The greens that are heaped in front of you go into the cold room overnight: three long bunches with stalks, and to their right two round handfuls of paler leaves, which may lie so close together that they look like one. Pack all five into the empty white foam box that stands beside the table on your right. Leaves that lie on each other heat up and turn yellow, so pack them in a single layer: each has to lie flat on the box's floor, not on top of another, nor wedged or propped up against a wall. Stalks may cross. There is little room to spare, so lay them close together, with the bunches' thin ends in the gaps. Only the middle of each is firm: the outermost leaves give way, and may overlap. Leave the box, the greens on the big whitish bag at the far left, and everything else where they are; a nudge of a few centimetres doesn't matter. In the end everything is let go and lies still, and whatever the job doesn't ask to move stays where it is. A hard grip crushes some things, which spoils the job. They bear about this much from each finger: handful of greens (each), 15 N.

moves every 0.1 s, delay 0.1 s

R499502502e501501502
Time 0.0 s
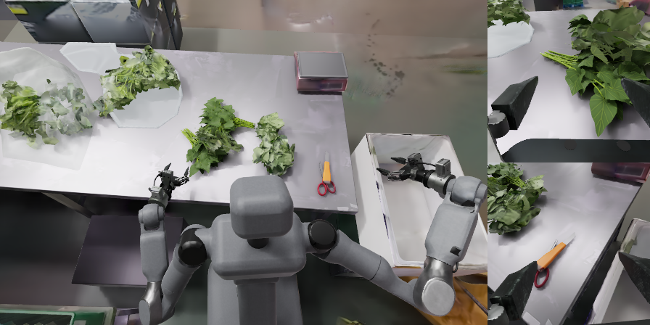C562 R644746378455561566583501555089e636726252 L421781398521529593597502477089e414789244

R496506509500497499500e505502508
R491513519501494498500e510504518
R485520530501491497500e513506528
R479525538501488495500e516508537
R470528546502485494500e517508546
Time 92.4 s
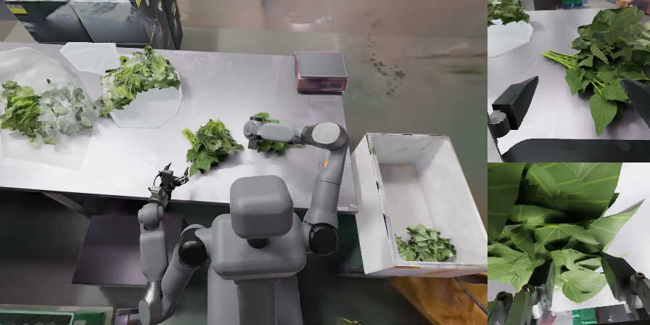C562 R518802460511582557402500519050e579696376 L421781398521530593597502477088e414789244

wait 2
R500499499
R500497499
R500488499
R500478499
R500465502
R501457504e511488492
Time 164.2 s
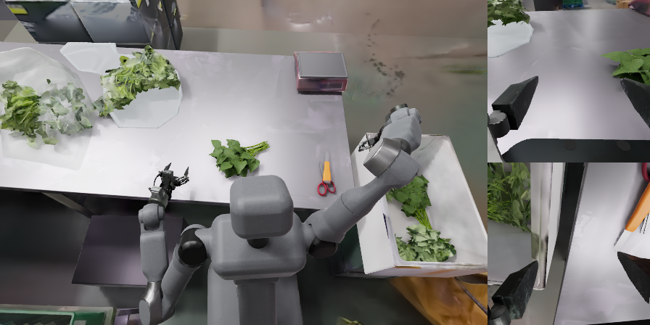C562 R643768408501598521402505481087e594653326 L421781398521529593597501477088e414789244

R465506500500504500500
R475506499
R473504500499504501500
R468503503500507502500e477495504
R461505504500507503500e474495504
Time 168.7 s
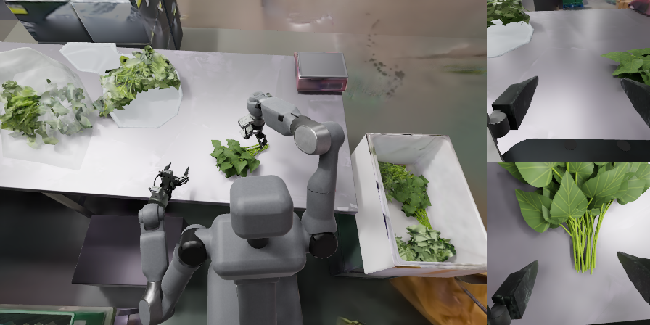C562 R511782427501600503450497587087e557665357 L421781398521529593597501477088e414789244

R484502501498504500500e505514514
R487502502499503500500e511515516
R486502499498502502500
R490502499
R492501500499502501500e509511510
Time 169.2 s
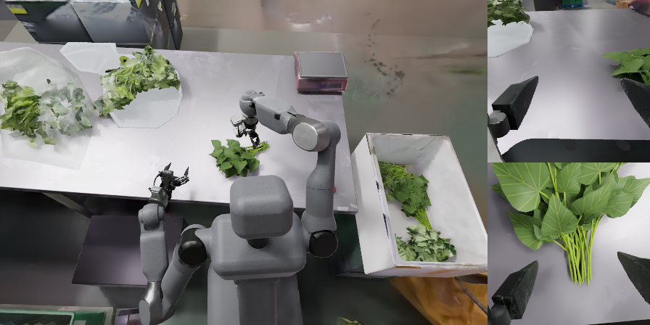C562 R506783428501600501454499589087e558670362 L421781398521529593597501477088e414789244

R493501500e513513512
R491501499499502502500
R491501499
R494501499e507511509
R497501499e508511509
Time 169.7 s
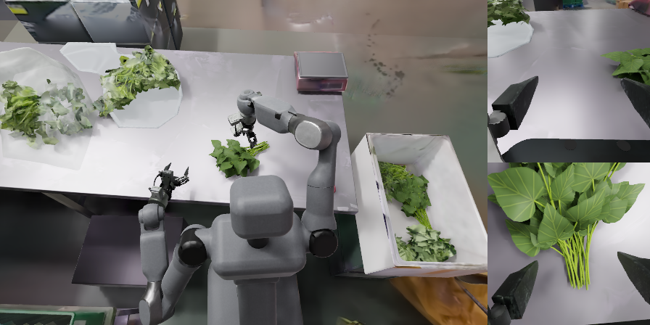C562 R503783428502600502457499590087e560674366 L421781398521529593597501477088e414789244

R496501498
hold
hold
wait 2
R504512501500501498500
R508524503501501497500
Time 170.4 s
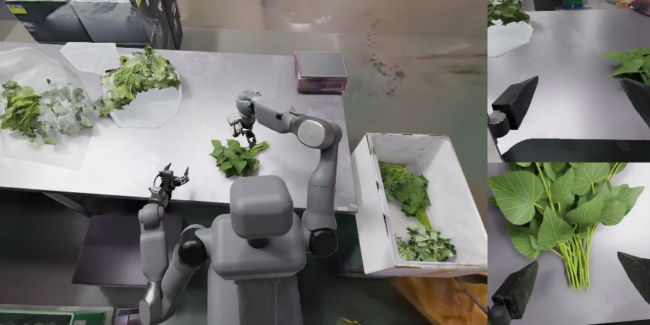C562 R502784428500600501457499590087e562677368 L421781398521529593597501477088e414789244

R511534503501500496500e504519514
R512537503501500495500e506523516
R504527499
R503523499500500499500
R504522502501500498500
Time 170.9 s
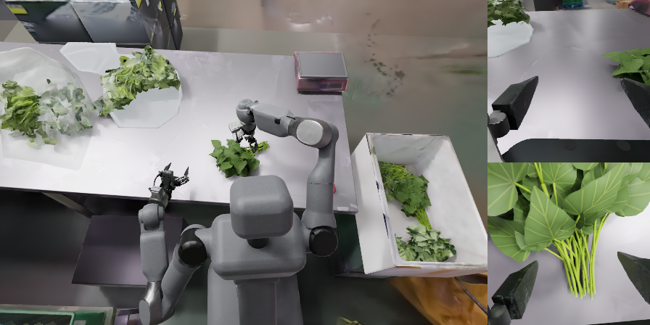C562 R507799430506600503458500591087e563685373 L421781398521529593597501477088e414789244

R505518500e505515508
R503516499e508516509
R499515498
R500515499
R500509499
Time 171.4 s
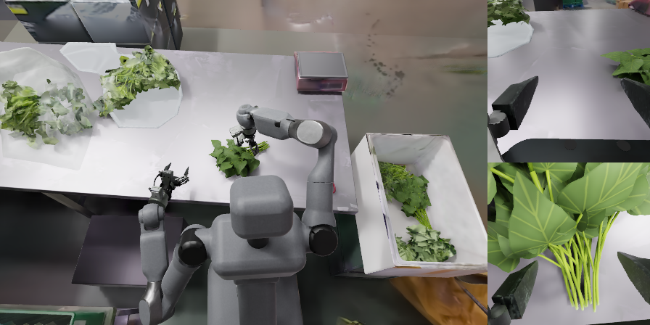C562 R508806430508600503458500591087e565690376 L421781398521529593597501477088e414789244

R501507500
R501507500e507511505
R502508500e508512505
R498508497
R499507499
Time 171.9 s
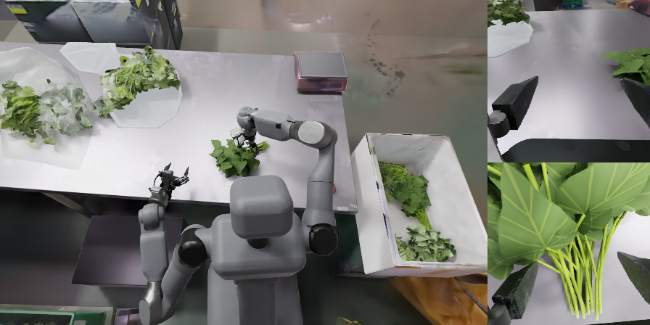C562 R509810431508600503458500591087e566694377 L421781398521529593597501477088e414789244

R500506500
R500506500
R500504500
Re503505502
Re503504502
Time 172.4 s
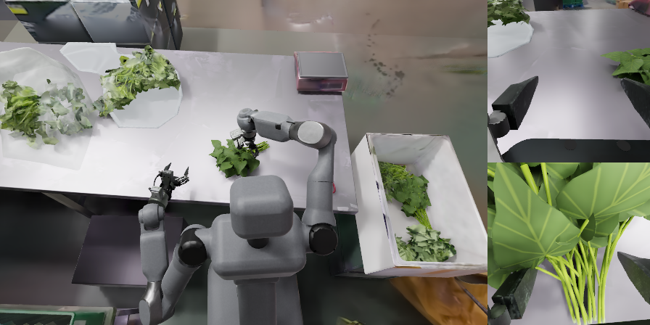C562 R509812430508600503458500591087e566696378 L421781398521529593597501477088e414789244

hold
hold
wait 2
R500500500500500500495
R500500500500500500495
R500500500500500500489
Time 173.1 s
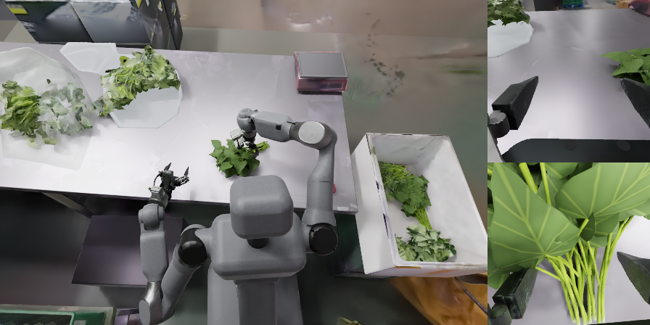C562 R509812430508600503458500591085e567697378 L421781398521529593597501477088e414789244

R500500500500500500489
R500500500500500500489
R500500500500500500489
R500500500500500500489
R500500500500500500489
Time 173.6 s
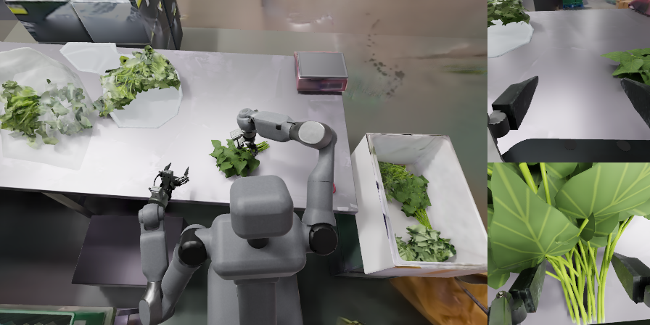C562 R509812430508600503458500591066e567697378 L421781398521529593597501477088e414789244

R500500500500500500489
R500500500500500500489
R500500500500500500489
R500500500500500500489
R500500500500500500489
